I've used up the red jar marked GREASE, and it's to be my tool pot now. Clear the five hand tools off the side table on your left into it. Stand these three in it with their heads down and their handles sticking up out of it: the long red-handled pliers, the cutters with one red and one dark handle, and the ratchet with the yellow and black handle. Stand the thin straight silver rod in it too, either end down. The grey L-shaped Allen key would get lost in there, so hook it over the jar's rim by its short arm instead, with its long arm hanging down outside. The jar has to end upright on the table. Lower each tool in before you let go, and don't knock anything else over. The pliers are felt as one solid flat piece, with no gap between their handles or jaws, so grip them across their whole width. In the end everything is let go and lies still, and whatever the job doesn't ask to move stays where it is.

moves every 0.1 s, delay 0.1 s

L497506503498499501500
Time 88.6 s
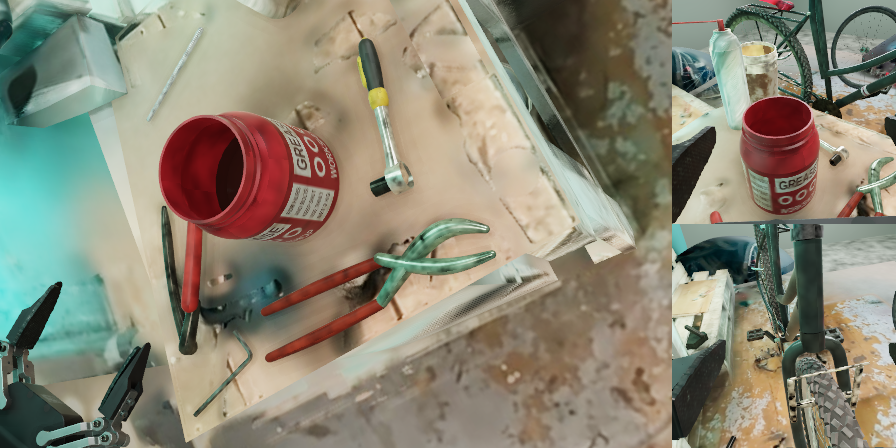C562 R574612246478530593597502523101e588622087 L388615247543527586590500456101e400630109

L494512506495498501500
L489521512491496502488
L486527516488495502488e475483502
L489523513490496502491e475481500
L489527511488496503491
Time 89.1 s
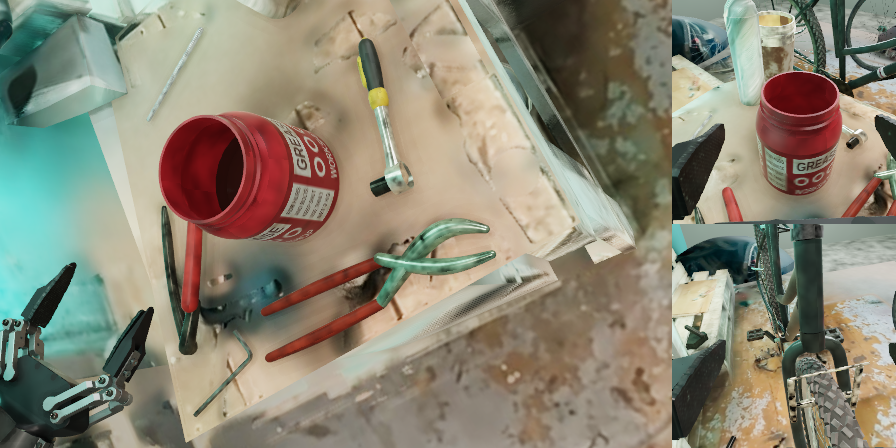C562 R574612246478530593597502523101e588622087 L382623252536540585593497463089e392625110

L486530513486495502493
L488523512489496502495
L488525511488496503495
L485533511485495503500
L488528506487497504500
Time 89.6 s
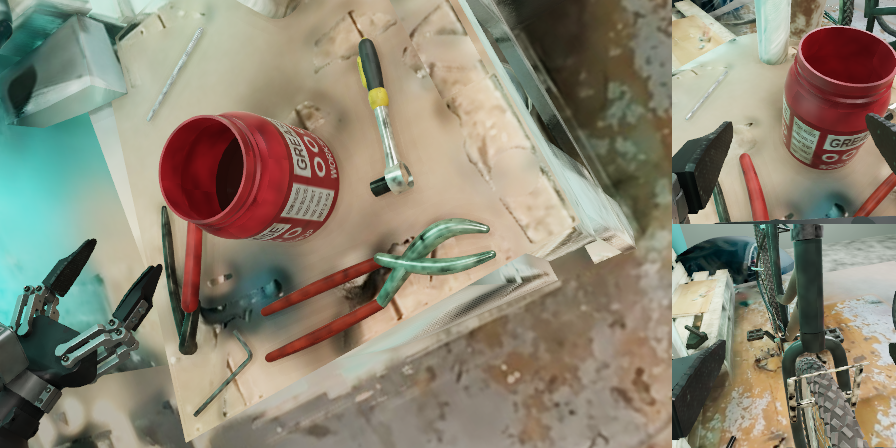C562 R574612246478530593597502523101e588622087 L376634258528556578596492472082e378612111

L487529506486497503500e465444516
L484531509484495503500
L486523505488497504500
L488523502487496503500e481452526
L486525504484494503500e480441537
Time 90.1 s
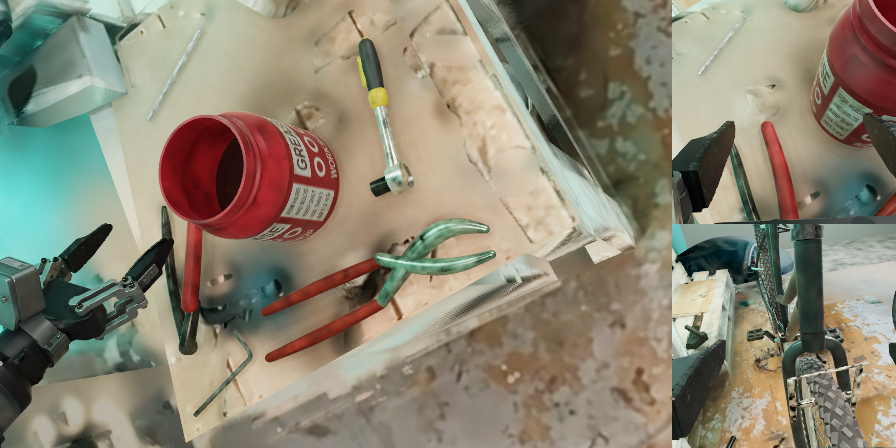C562 R574612246478530593597502523101e588622087 L369647262520574564598489482080e361583122

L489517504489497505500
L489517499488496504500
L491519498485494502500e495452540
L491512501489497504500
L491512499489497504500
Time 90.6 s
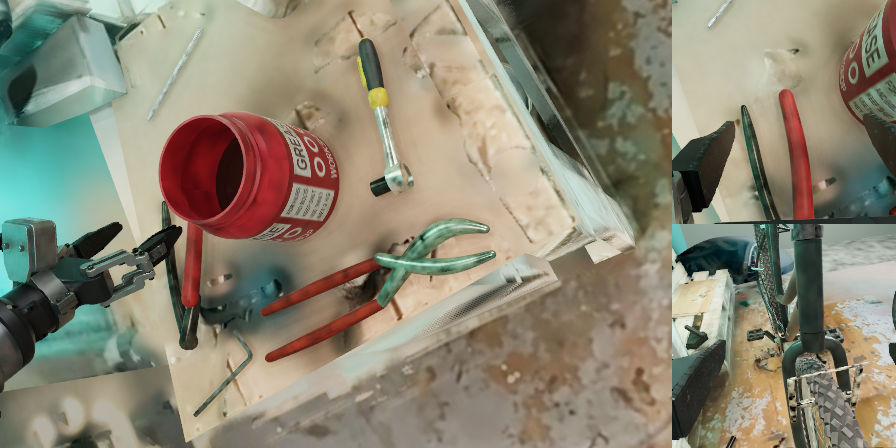C562 R574612246478530593597502523101e588622087 L365653264512586549599491491080e356562138

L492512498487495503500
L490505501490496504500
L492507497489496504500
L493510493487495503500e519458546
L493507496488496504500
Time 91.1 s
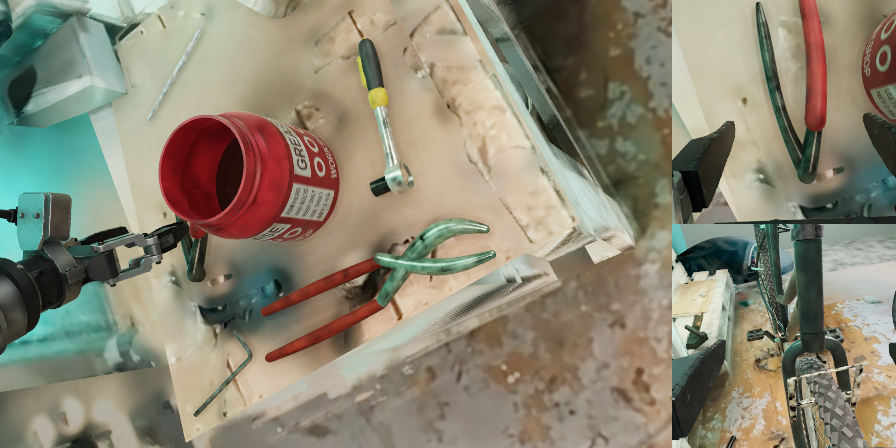C562 R574612246478530593597502523101e588622087 L364658263506595530600493501080e362542159

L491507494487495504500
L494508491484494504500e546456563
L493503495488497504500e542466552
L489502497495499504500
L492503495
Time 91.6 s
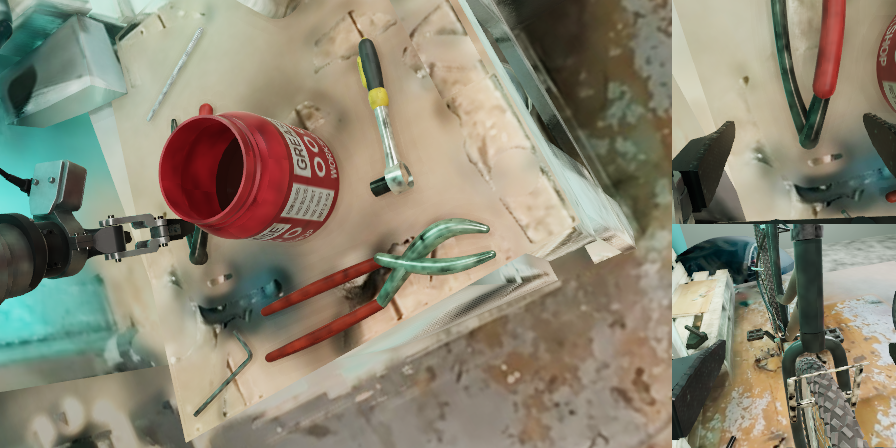C562 R574612246478530593597502523101e588622087 L363660261501599513600497508080e375526181

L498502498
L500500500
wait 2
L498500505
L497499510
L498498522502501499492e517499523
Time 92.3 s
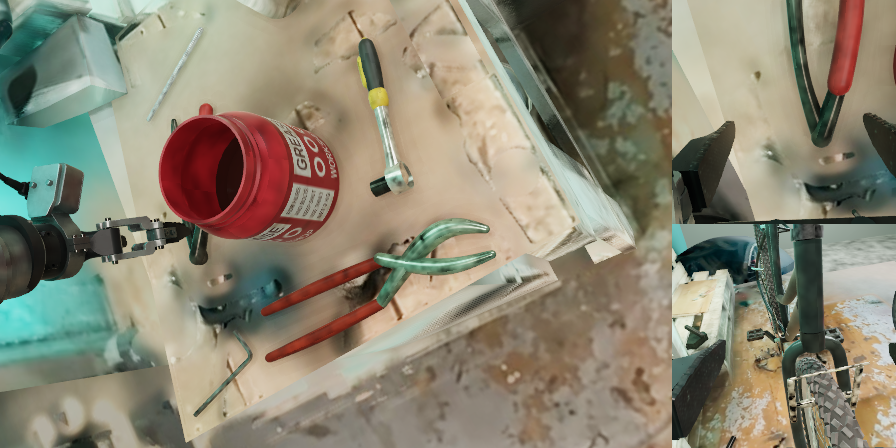C562 R574612246478530593597502523101e588622087 L361660261500599512600498509080e376527183

L499497532503501498492e523501530
L495499533502501500491
L496501528501500500495
L502501524
L502499516e520500520
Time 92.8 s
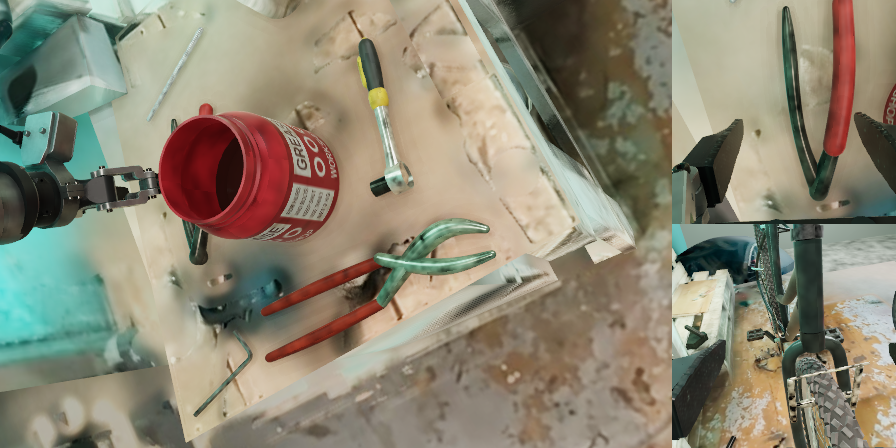C562 R574612246478530593597502523101e588622087 L361660274503599515600496508070e384529194

L504500512501500499500e522498519
L499501509
L499502508
L502501508
L504500509e517500513
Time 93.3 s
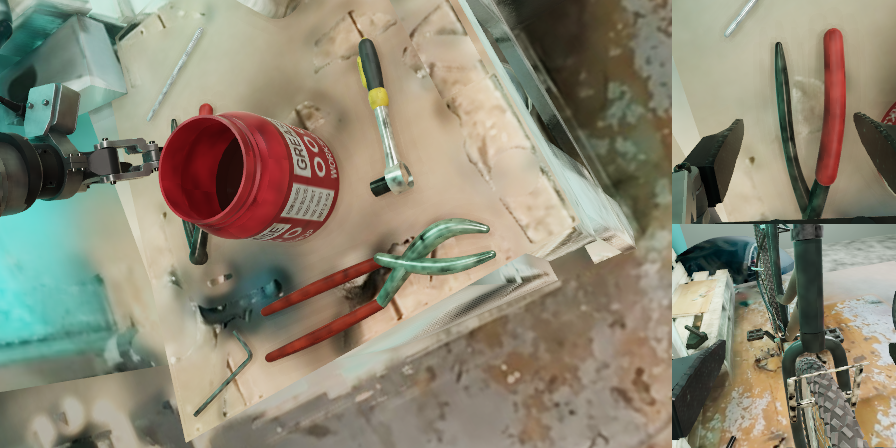C562 R574612246478530593597502523101e588622087 L362660280504599516600495508070e390530201

L505500509501501499500e520500515
L499501506
L498502504
L501501504
L502500503e508500505
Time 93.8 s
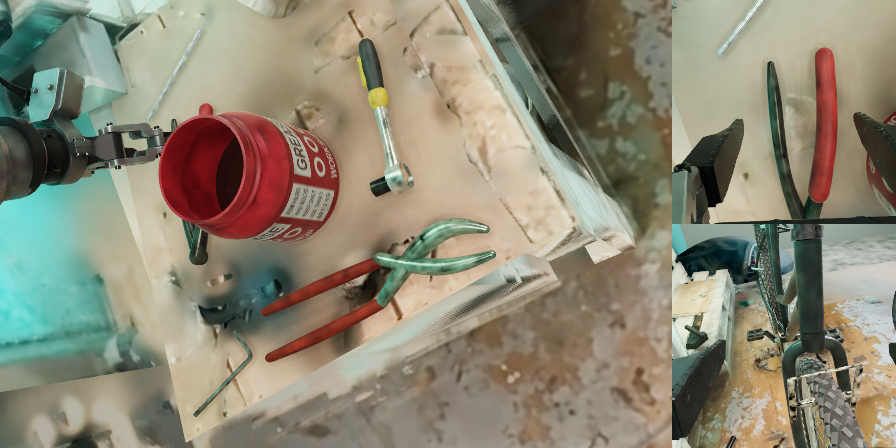C562 R574612246478530593597502523101e588622087 L363660284504599517600494508070e395531205

L502500501e507499504
hold
hold
hold
hold
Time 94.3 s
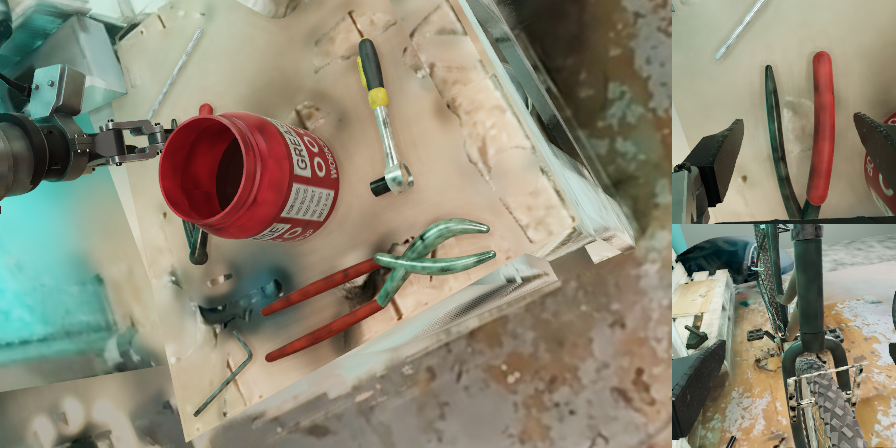C562 R574612246478530593597502523101e588622087 L363660284505599517600494508070e397531207

L502505500499499500500
L503511500
L503515500498500499500
L503515501
L501513501
L502508501e507506507
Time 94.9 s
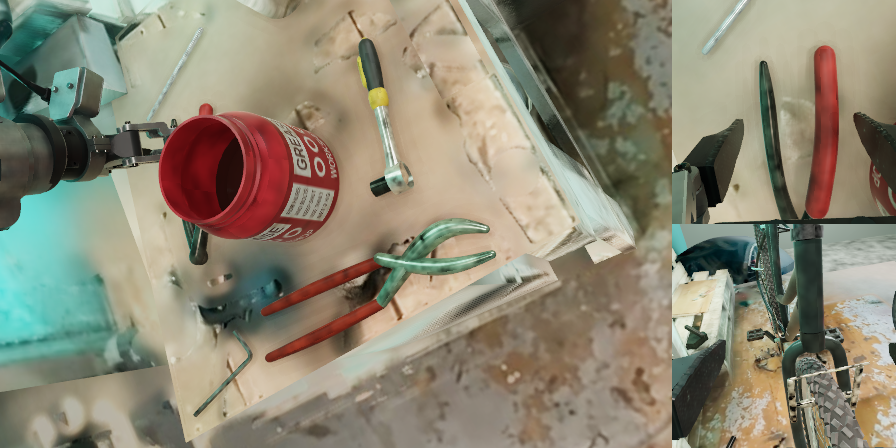C562 R574612246478530593597502523101e588622087 L364666284506599515599493509070e398536209

L501506501499500500500e508505507
L499506500
L498508499
L499508500
L500507501
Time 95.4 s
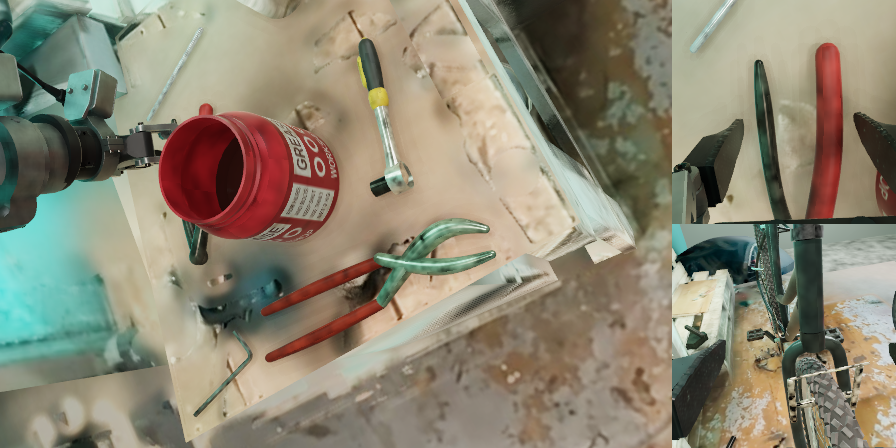C562 R574612246478530593597502523101e588622087 L365670284506599514599493509070e399539211

L501506501
L501503501500500500460
L501501501500500500460
L501499501500500500460
L501500501500500500460
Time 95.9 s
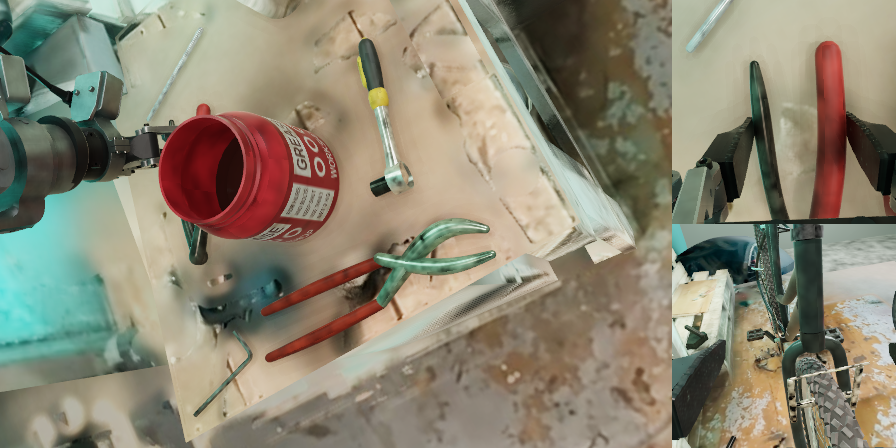C562 R574612246478530593597502523101e588622087 L364671284506599514599493509057e399540211

L501500501500500500460
L501500501500500500460
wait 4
L499493500502500500490
L497485500504501500490
L492467500510502501490
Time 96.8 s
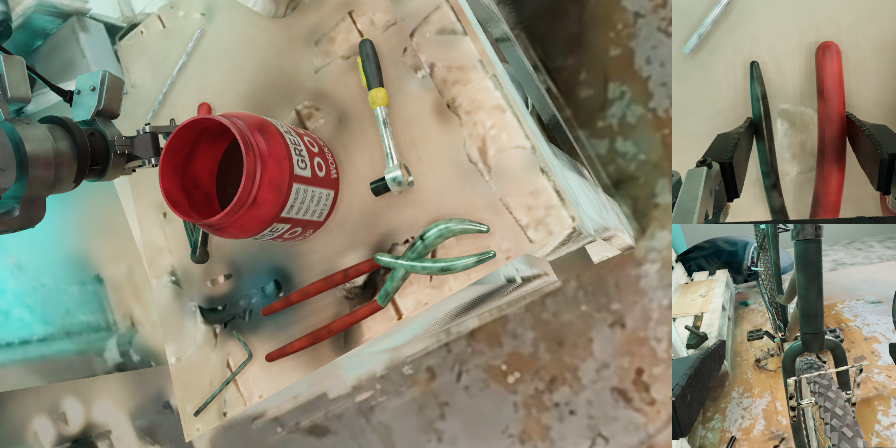C562 R574612246478530593597502523101e588622087 L365670285506599515599493508057e399537209

L488453499514502503490
L492445495517501502490
L498444494518501502490e478449450
L502448491517501502490e478455447
L509450492518500502490
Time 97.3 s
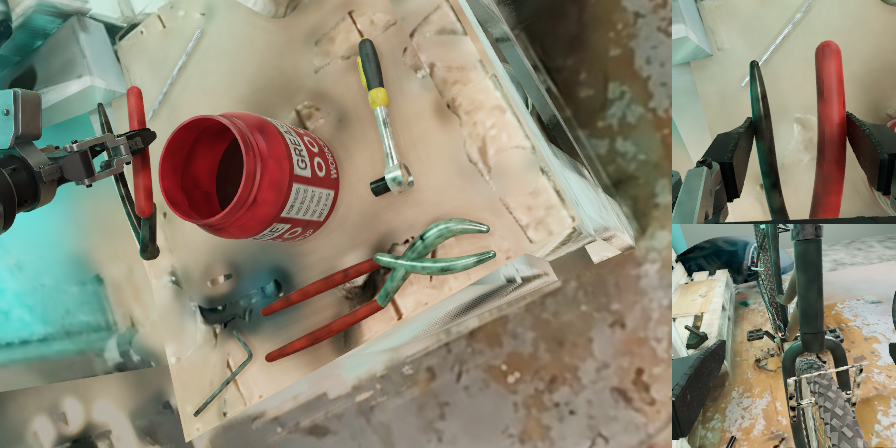C562 R574612246478530593597502523101e588622087 L361644285500590544600498503057e392515191

L513452492518499502490
L515455490518499502490
L517459490518499503490
L518461490518498503490e489485458
L520465490517498503490e489490462
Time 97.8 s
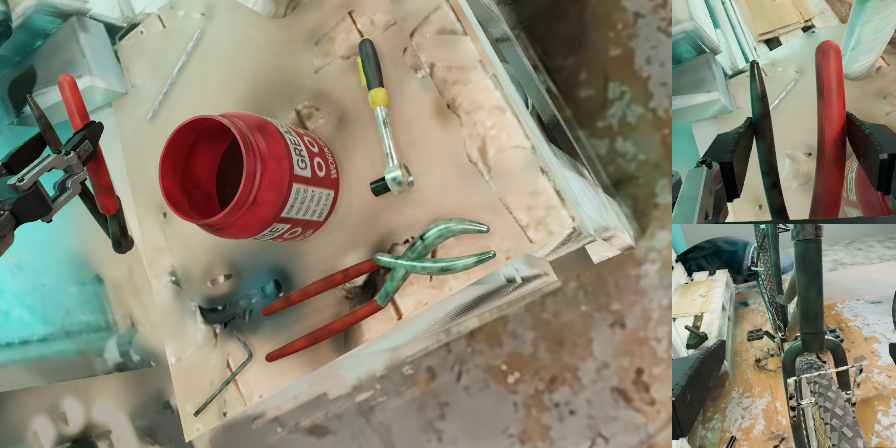C562 R574612246478530593597502523101e588622087 L367623283494573568600504504057e389502173

L521466492518498502490
L523470492518499502490
L522474492517498503490
L523480493517498503490
L525483494517498503490e486514502
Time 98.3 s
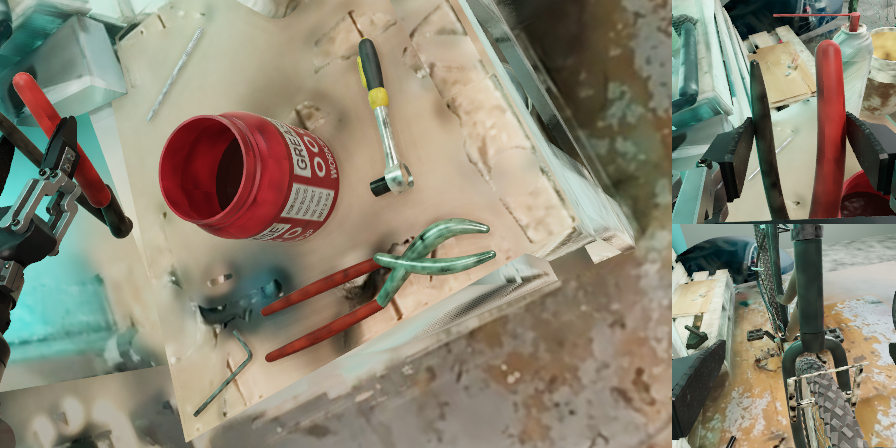C562 R574612246478530593597502523101e588622087 L376607281486546588599509511057e385500163

L526488496517497502490e482522508
L526488498517497500490
L524492499515498499490
L518494500513497498490e459555493
L514495501511497498490e469548497
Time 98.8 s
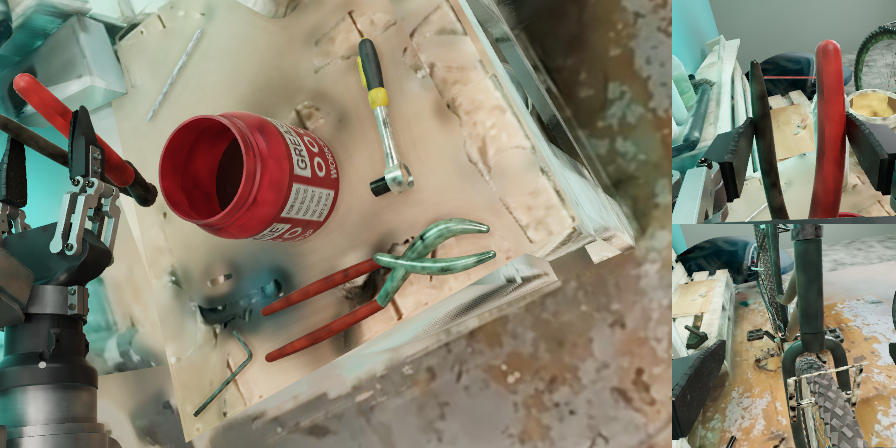C562 R574612246478530593597502523101e588622087 L387599280480518596598511519057e375513165

L510496501507499498490
L509497501506499499490
L507495501507499499490e487530500
L509498501507499499490e484536497
L504497501507497498490
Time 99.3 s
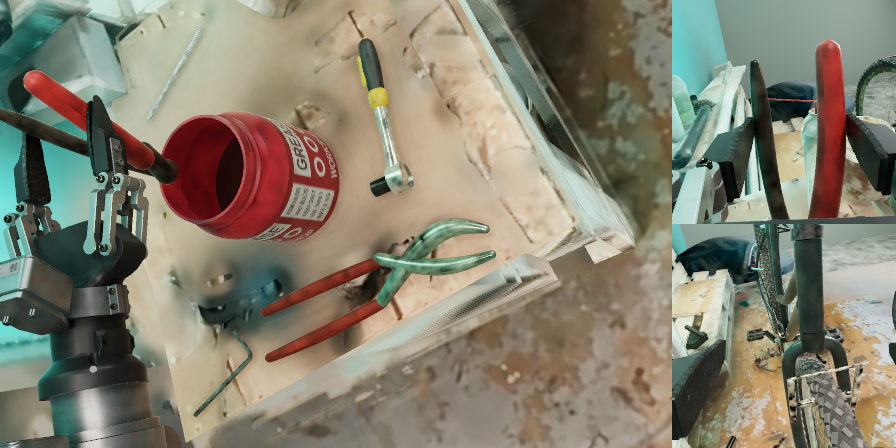C562 R574612246478530593597502523101e588622087 L392597280477504597597507523057e366530165

L507496502507498499490
L507497502505499500490e494523502
L505499502e492519494
hold
L500497501
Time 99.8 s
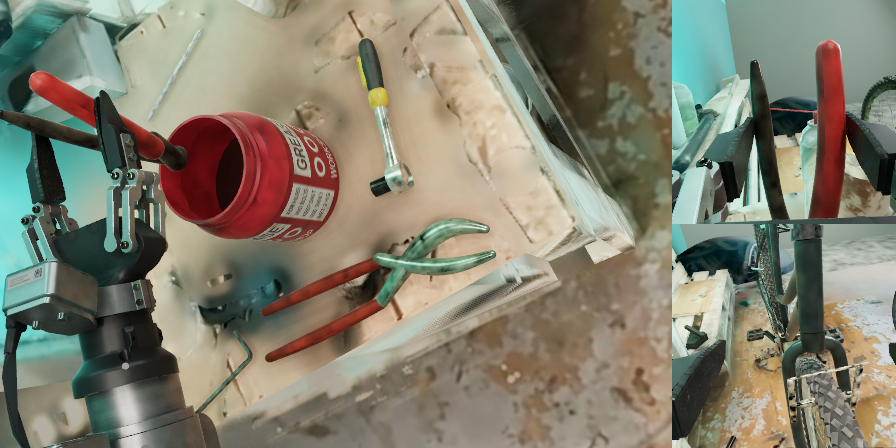C562 R574612246478530593597502523101e588622087 L394597281474498597597505526057e363540167

L500498500
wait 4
L500506501
L500513501
L500526501499500500490e499521509
L500535502499499500490e499528511
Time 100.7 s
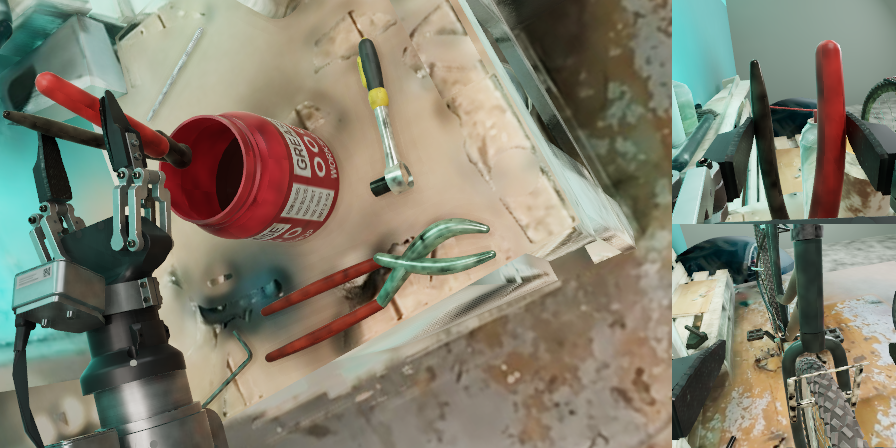C562 R574612246478530593597502523101e588622087 L394600281475497597597504525057e364541169

L497530501
L499531502
L501529502e500524508
L499532501e499527503
L498520500
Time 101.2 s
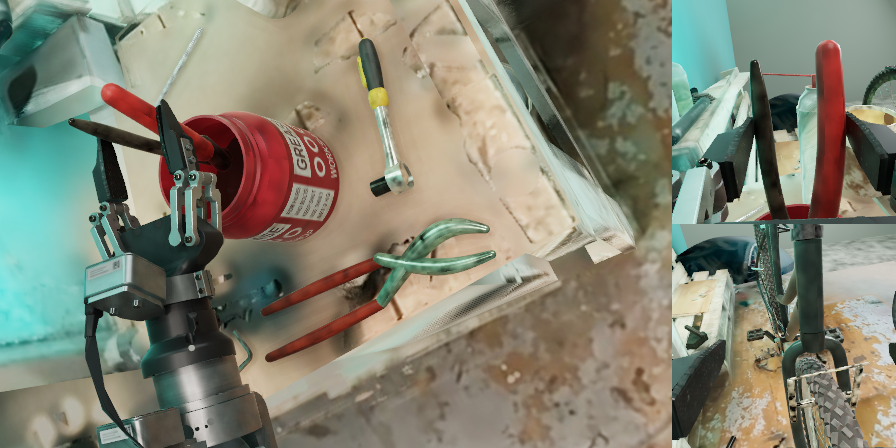C562 R574612246478530593597502523101e588622087 L394614282474498597596504526057e364553174

L498516500
L500514501499500499490e499515499
L500516501
L499512500
L500510500
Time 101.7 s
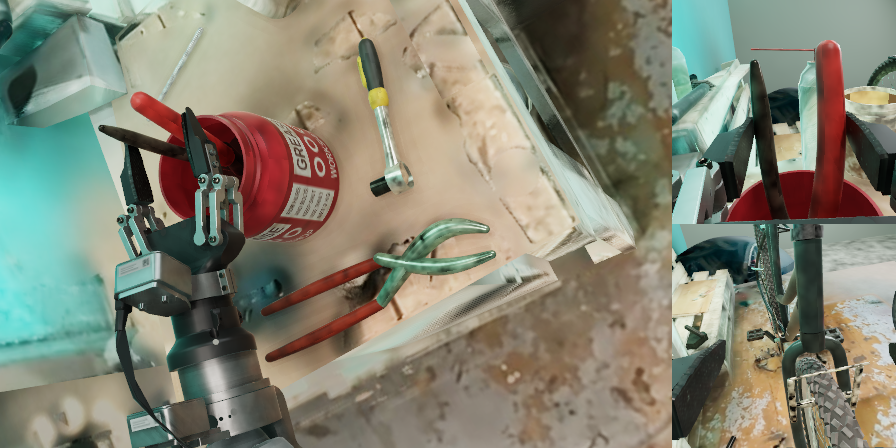C562 R574612246478530593597502523101e588622087 L393622282473499596596504527057e363560174

L502509501e498515496
L501508501e498515495
L499509500
L499509500
L501505500
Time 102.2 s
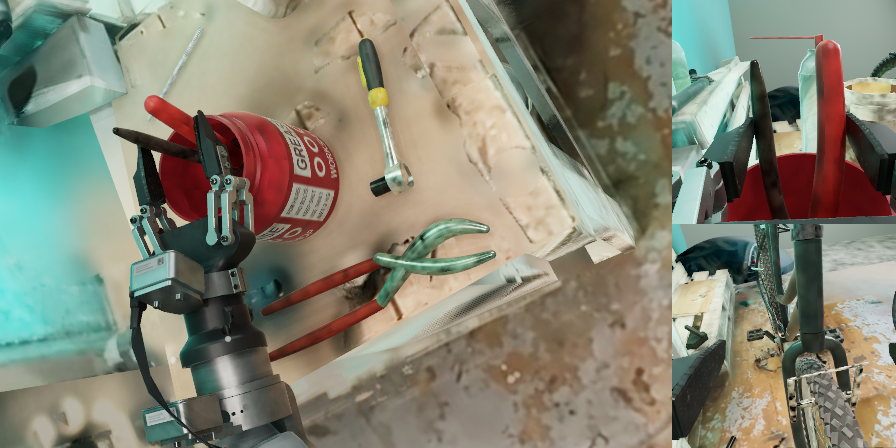C562 R574612246478530593597502523101e588622087 L393626282473499596596504527057e363564173

L502502500
hold
hold
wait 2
L501500500500500500519
L500500500500500500519
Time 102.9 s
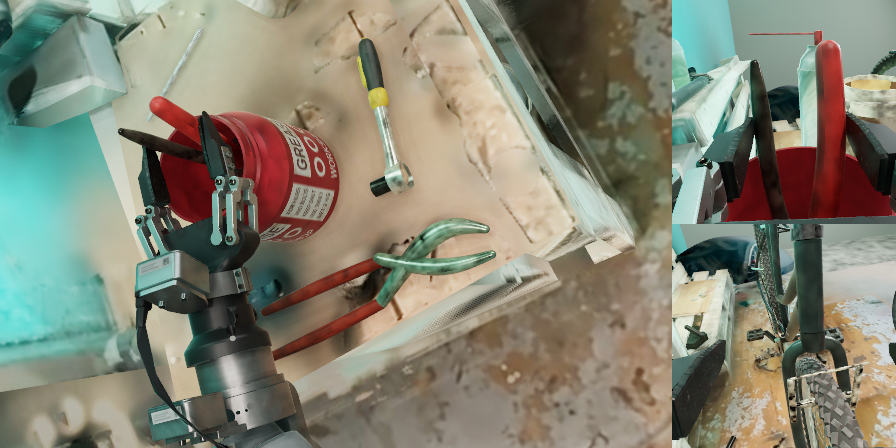C562 R574612246478530593597502523101e588622087 L393627282473499596596504527057e364565174

L501500500500500500516
L500502500500500500506
hold
L499502499
hold
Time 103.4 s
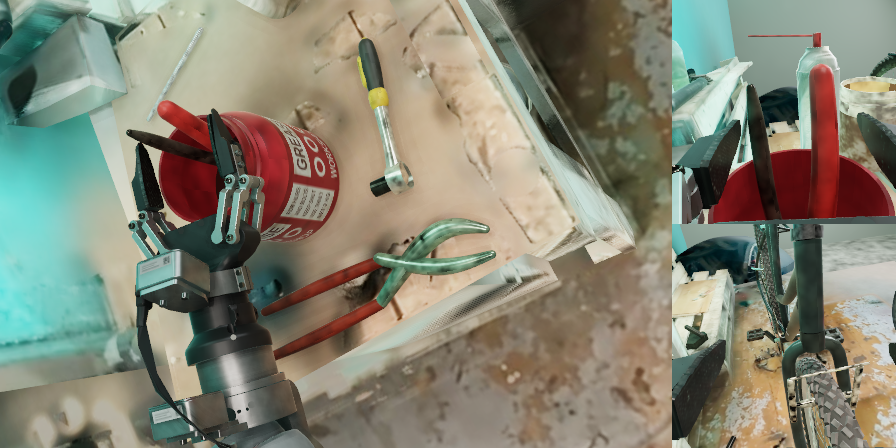C562 R574612246478530593597502523101e588622087 L393627283473499596596504527074e363564173

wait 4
L503496494499500500500
L505492488
L515489485492500498500
L525489485484499496500
L533487493483500494500
L534489502483501494500e498491495
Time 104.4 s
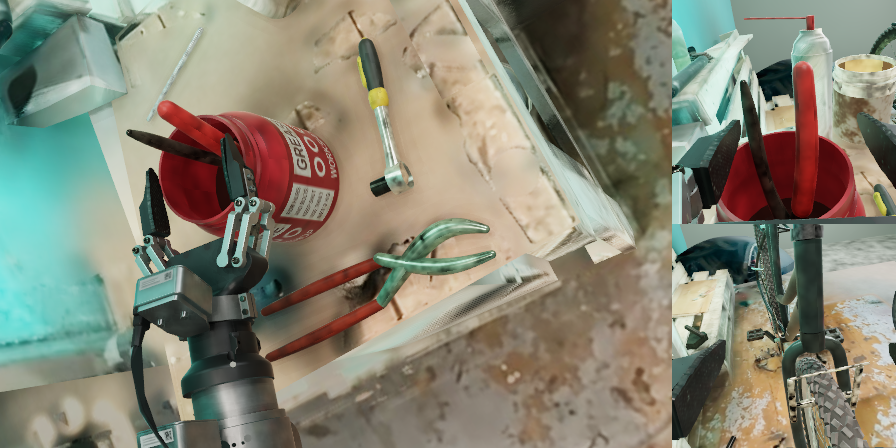C562 R574612246478530593597502523101e588622087 L399625277472516595596506528074e361561169

L530492508483501494500e501492503
L529493511483500494500
L527494514484501495493
L526495517484501495493
L518500521483500495479
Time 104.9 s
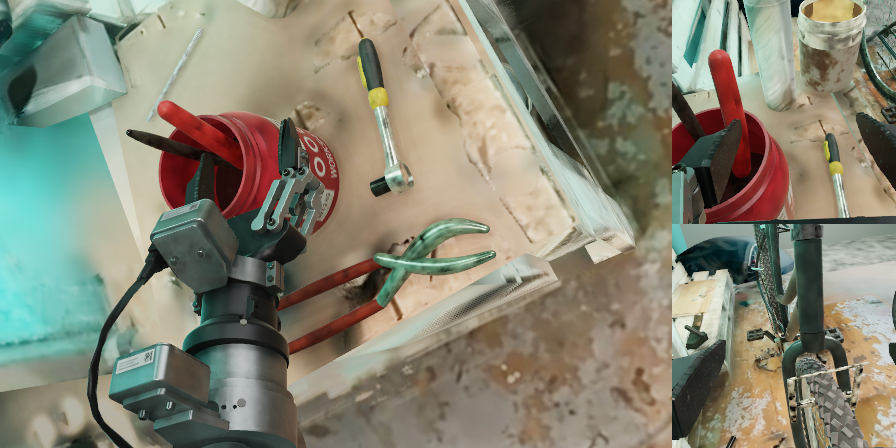C562 R574612246478530593597502523101e588622087 L413627279475550583596505526071e363556173

L516502527483501495483
L508510530484500495480
L505515532484500495488
L500510522490500497493
L498511522492499497500
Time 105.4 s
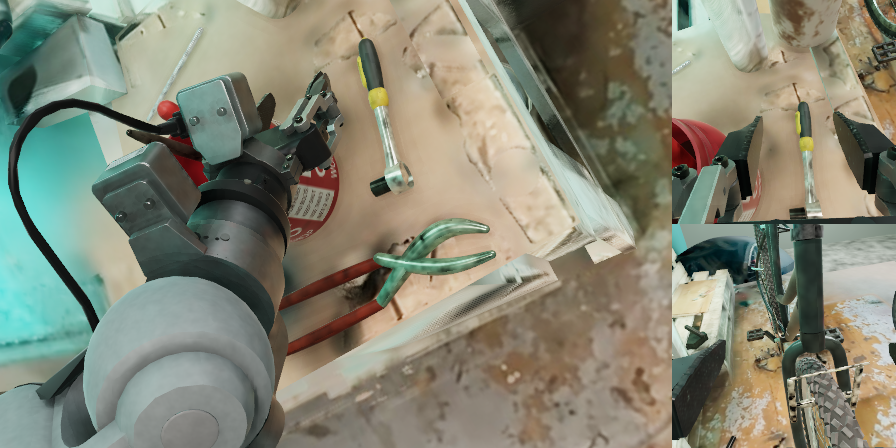C562 R574612246478530593597502523101e588622087 L419634291482576562597504523044e371551186

L501523521487500495500
L501519521489500496500
L496520520490499497500
L498526518488500496500
L497526518488499496500
